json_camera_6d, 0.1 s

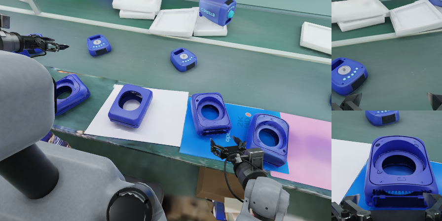R 226 111 742, -11 -37 92, 99 -11 8, 88. L -470 -300 819, 38 -30 87, 88 40 -24, 88. Camera 860, 1 -54 -84
{"right": {"position": [0.226, 0.111, 0.742], "rotation": [-0.070, -0.922, -0.381, 0.991, -0.108, 0.080], "gripper": 0.088}, "left": {"position": [-0.470, -0.300, 0.819], "rotation": [0.279, -0.864, -0.419, 0.882, 0.403, -0.245], "gripper": 0.088}}

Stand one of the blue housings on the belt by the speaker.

{"right": {"position": [0.210, 0.083, 0.773], "rotation": [-0.104, -0.956, -0.273, 0.989, -0.128, 0.070], "gripper": 0.088}, "left": {"position": [-0.470, -0.300, 0.819], "rotation": [0.279, -0.864, -0.419, 0.882, 0.403, -0.245], "gripper": 0.088}}
